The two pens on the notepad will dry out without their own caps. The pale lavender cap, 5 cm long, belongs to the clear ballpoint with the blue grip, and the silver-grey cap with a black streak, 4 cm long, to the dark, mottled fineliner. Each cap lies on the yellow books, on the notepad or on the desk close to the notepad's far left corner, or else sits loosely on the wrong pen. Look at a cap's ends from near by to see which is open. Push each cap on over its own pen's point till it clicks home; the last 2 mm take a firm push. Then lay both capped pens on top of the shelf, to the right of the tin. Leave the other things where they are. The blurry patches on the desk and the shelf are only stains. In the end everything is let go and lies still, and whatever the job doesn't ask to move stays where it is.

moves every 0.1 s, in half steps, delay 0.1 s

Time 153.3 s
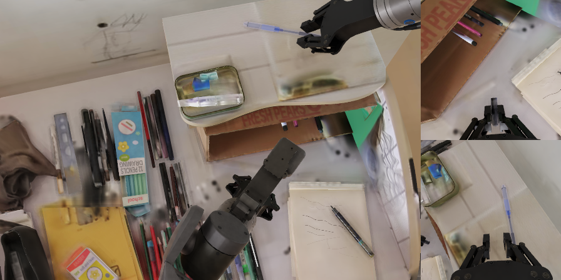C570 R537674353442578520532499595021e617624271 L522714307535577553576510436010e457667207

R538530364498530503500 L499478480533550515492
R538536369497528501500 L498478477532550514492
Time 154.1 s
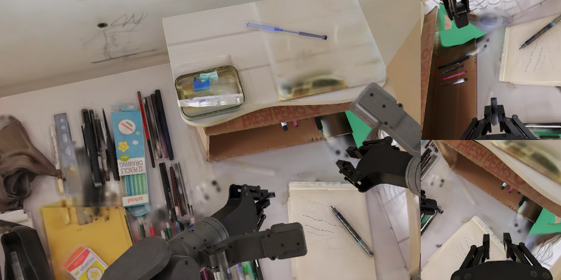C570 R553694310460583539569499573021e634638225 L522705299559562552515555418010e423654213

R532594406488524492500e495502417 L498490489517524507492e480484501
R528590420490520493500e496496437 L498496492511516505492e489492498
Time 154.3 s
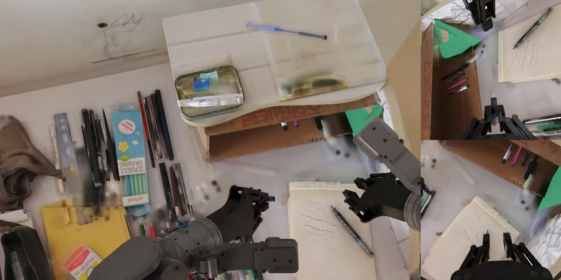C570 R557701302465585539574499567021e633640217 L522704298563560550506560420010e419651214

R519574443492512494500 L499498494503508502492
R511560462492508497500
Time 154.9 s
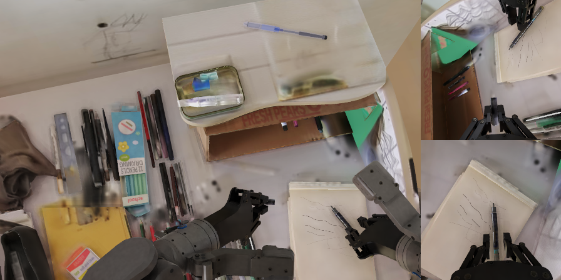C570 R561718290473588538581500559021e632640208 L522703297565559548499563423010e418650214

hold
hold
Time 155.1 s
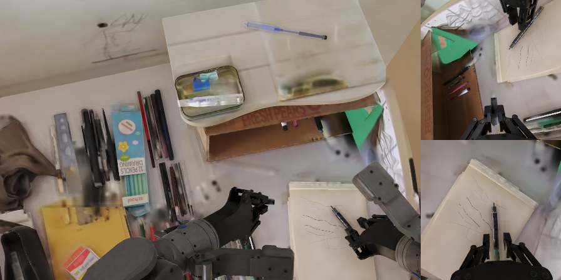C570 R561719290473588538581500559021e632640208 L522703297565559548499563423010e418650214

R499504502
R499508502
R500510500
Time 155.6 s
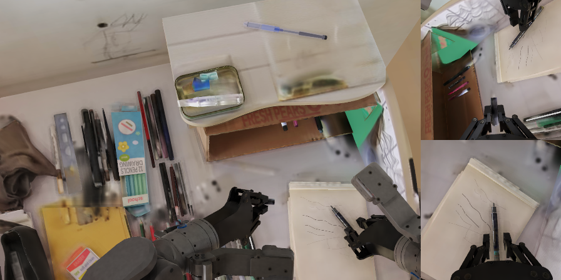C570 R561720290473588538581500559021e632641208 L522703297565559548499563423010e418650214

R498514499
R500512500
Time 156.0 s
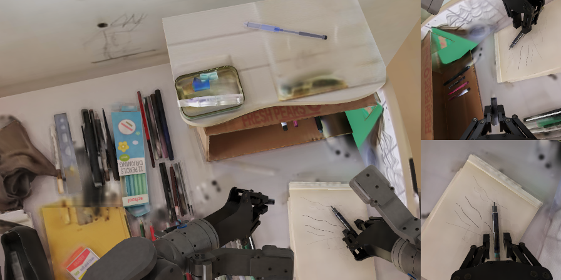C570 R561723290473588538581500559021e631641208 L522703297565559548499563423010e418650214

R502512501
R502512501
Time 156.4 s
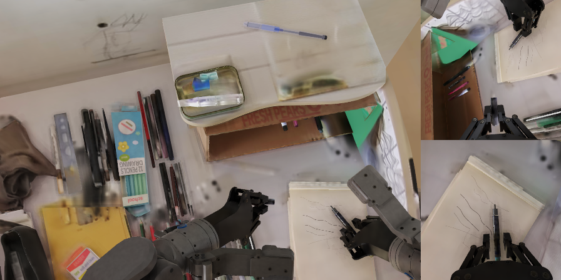C570 R560724291472588539581500559021e631641210 L522703297565559548499563423010e418650214

R500500500500500500500
hold
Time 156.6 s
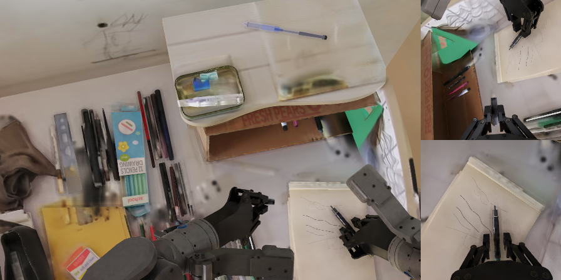C570 R560724291472588539581500559021e631642210 L522703297565559548499563423010e418650214

hold
hold
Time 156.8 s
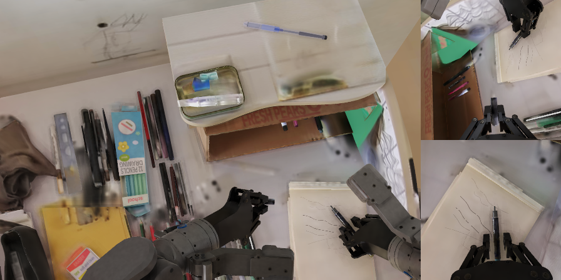C570 R560724291472588539581500559021e631642210 L522703297565559548499563423010e418650214

R502502497
R502508497500500500480 L504500501503502502492
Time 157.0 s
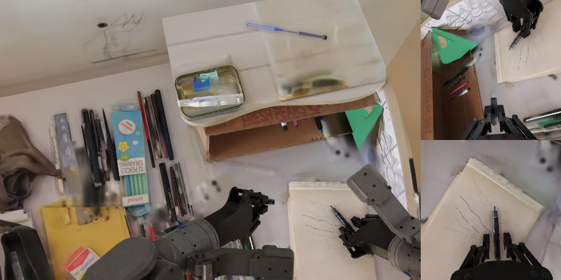C570 R560724291472588539581500559021e631642210 L522703297565559548499563423010e418650214

R501514498500500500480 L508498503506506502492
R503510499498500499489 L519496501511518505492
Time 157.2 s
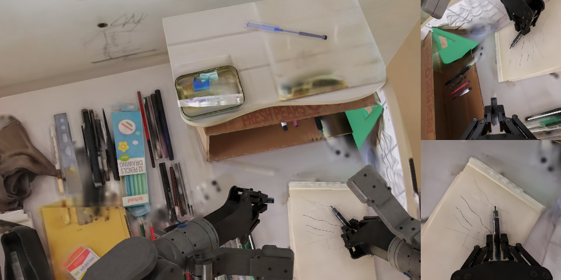C570 R560725291471587539581500559012e631642210 L522703298564559549498564424010e418650214

R504506498498500499495 L524496504517526507492
R502498497498500499495 L532492507525534510492
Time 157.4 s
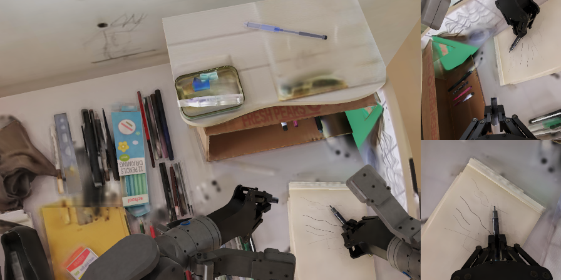C570 R560725292471587539581500559007e631642210 L524702298567558546491569428010e418650216

R502490497498500499495 L534492506528538512492
R501470496499498502495 L533492505524534511492
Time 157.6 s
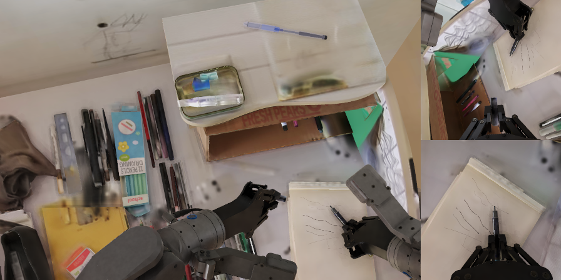C570 R560725291471587539581500559007e631642210 L526701298570556544482573434010e418649219

R497452501501494503495 L528494505520528509492
R489440502500482507495 L519496503514520507492
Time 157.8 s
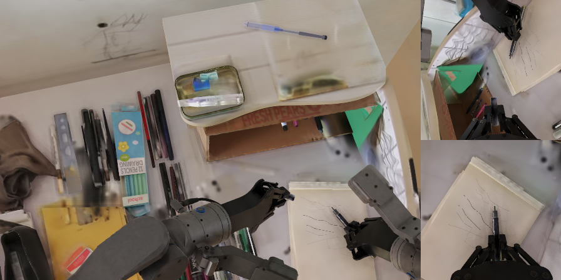C570 R560722290471588538580501560007e633640210 L530700299574555539469579447010e419649223

R483436500498472513495 L513498502509512504492
R481438504500462517495 L507500500503506502492
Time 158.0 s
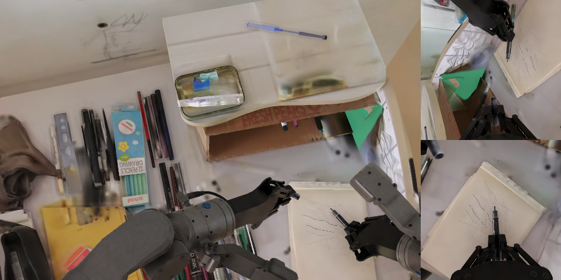C570 R558716289464587534575505566007e636636212 L532699299575555537464581453010e419649226

R477442502501456520495 L504502498
R483456500500460517495
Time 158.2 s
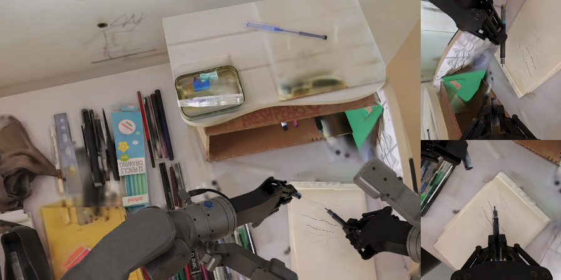C570 R555710289453584527563511577007e641630217 L532699300575555537463581454010e419649226

R486464503500466514495 L502502497
R489476505501478510495 L502502497
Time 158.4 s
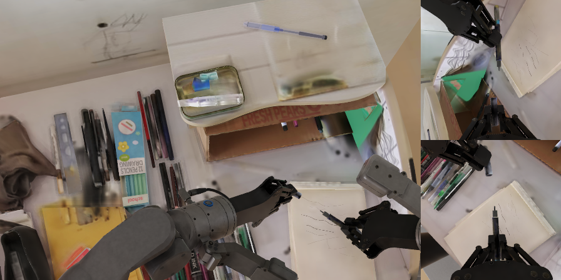C570 R553707288446582521554514583007e643626220 L532699300575555537463581454010e419648226

R494484508501486506495
R498492503501494503495
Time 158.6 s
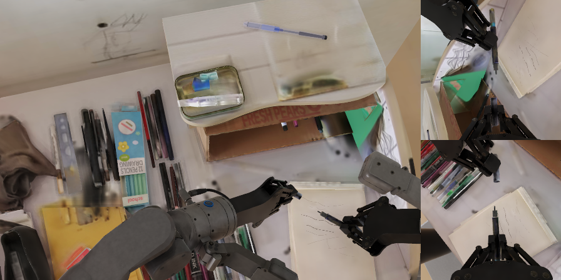C570 R552704288441579516546516588007e644624223 L533699299575555536463581454010e419649226

R499494504
R498496503
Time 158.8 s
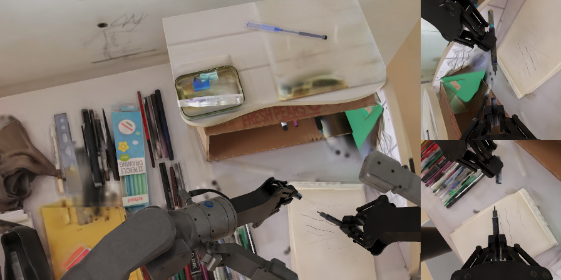C570 R552704288440579514543517589007e644624224 L533699299575555536463581454010e419649226

R498496503
R498498503
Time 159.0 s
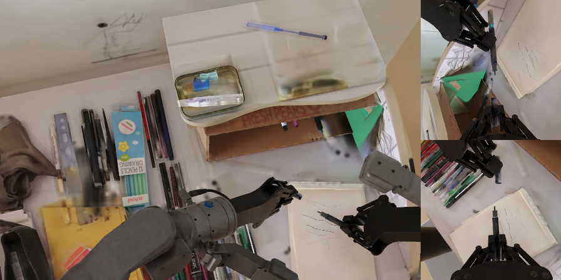C570 R552703288440579514543517589007e644624224 L533699299575555536463581454010e419649226

R498498503
R498498503
R499498502
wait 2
L501500496
L503500492
L503500492
L501500491
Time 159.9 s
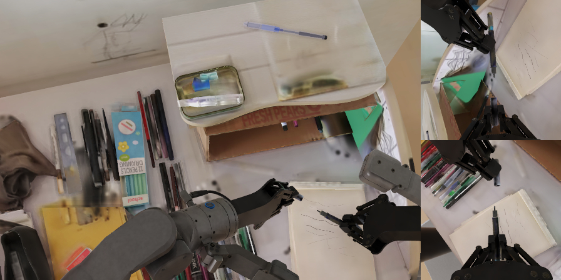C570 R552703288440579514543517589007e644624224 L533699299575555536463581454010e419649226

L501500488
L500500493
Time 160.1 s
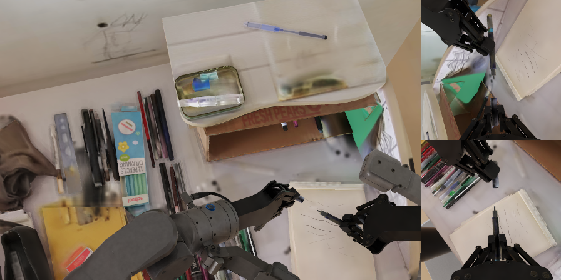C570 R552703288440579514543517589007e644624224 L533699298575555536463581454010e419649226

L503500495
L508502496
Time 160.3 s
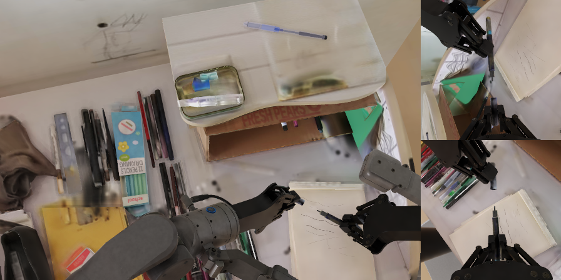C570 R552703288440579514543517589007e644624224 L533699297575555536463580454010e419649226

L512502493
L509500494
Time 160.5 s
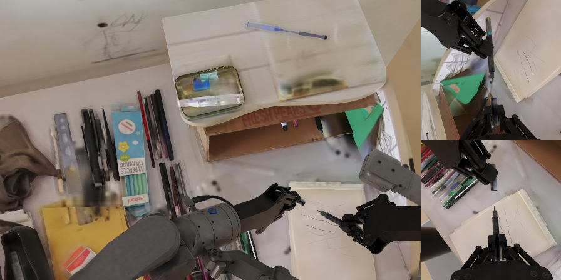C570 R552703288440579514543517589007e644624224 L534700297575555536463581454010e420649226

R496500502 L506500494
R492498504 L509502494
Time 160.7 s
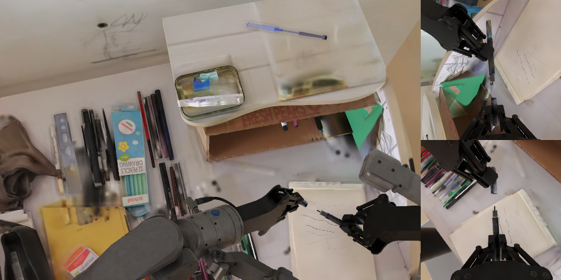C570 R552703288440579514543517589007e644624224 L535700296575555536463581454010e420649226

R489498505 L512502493
R492500504 L509502494
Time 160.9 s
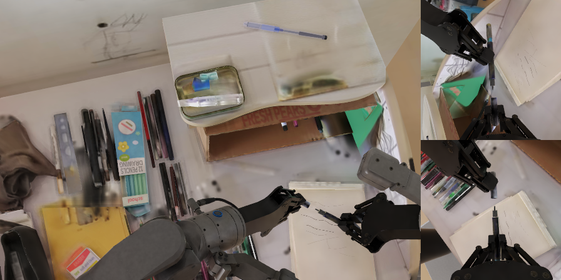C570 R551703289440578514543517589007e643625224 L536700296575555536463581454010e420650226

R491500503 L506502494
R491500503 L509502494
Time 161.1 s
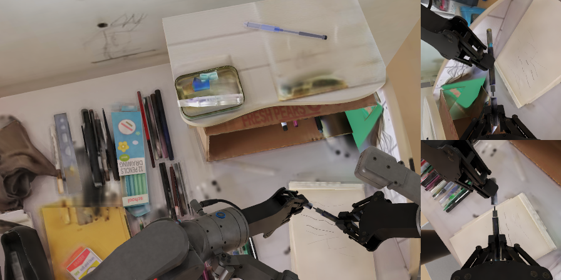C570 R550703289440578515543517589007e643626224 L537700295575555536463581454010e421650226

R489500505 L510502492
R493500503 L508502496
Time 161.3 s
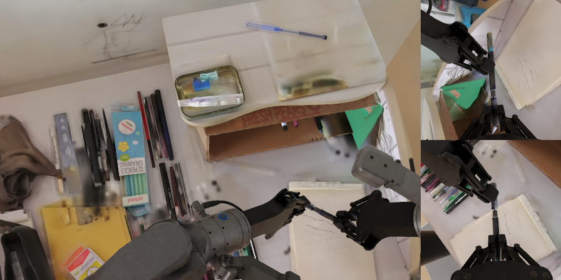C570 R549703290440578515543517589007e642627225 L538700295575555536463581454010e421651226

R493500503 L506502494
R493500503 L508502496
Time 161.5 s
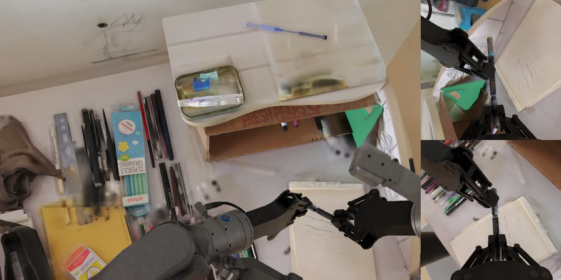C570 R549703290440578515543517589007e642627225 L538700295575555536463581454010e422651226

R491500503 L509502494
R491498503 L511502491
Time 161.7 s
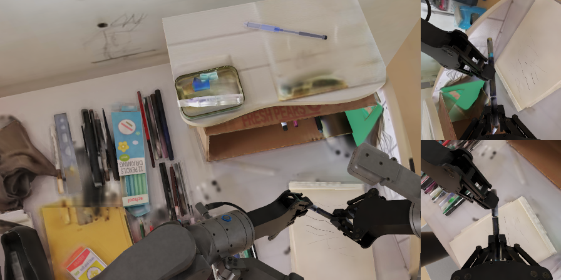C570 R548703291440579515543516589007e641628225 L538700295575555537463581454010e422651226

R488496504 L513500487
R485494504 L516500487
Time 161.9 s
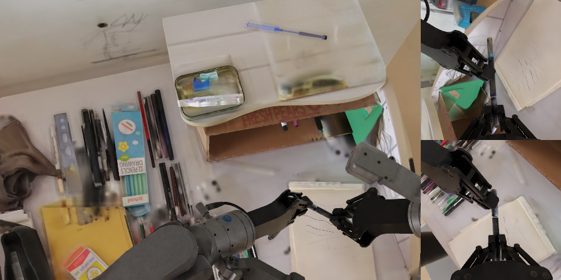C570 R548703291441579514544516588007e641628226 L538701295574556537463581454010e422651226

R482494505 L520498485
R500500500500500500495 L500500500500500500492
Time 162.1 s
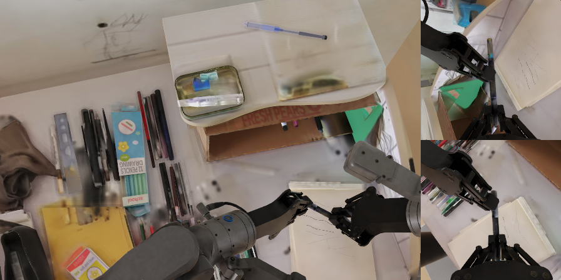C570 R548703291441580514544516588007e641629226 L538701295574556538463580454010e423652226

R500500500 L500500500
hold
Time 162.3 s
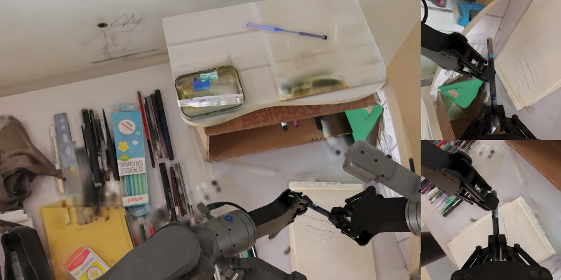C570 R548704291442580514544516588007e640629226 L538701296573556538463580454010e423652226

hold
hold
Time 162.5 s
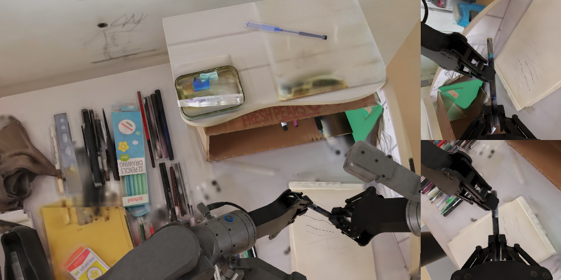C570 R548704291441580514544517588007e641629226 L538701296573556538463580454010e423652226

L501498498500500500514
L501498498500500500513
L501500498500500500510
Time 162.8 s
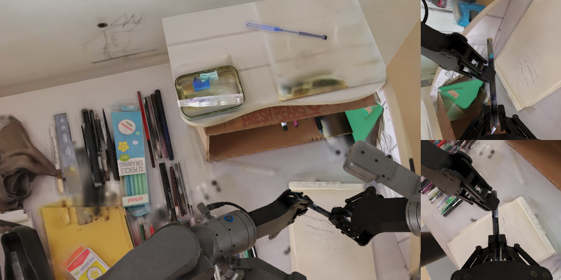C570 R548704291441580514544516588007e641629226 L539701296574556538463580454011e423652226

hold
hold
